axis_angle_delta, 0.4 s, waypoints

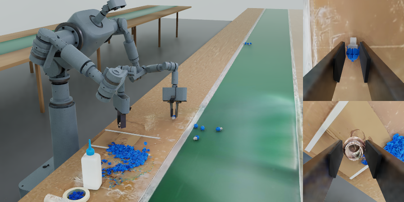R 252 -106 96, 0 0 -100, 72 -70 0, 38. L 452 253 40, 10 -35 -93, -99 3 -12, 24. Camera 987 -1685 865, -31 89 -34, 94 33 0

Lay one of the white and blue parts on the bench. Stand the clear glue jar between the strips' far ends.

right position: -0.3 0.0 -0.2; rotation: 0.13 0.89 0.44 0.2; gripper: 3.3
left position: -3.6 2.3 -0.1; rotation: 0.07 0.03 -1.00 5.4; gripper: 1.9
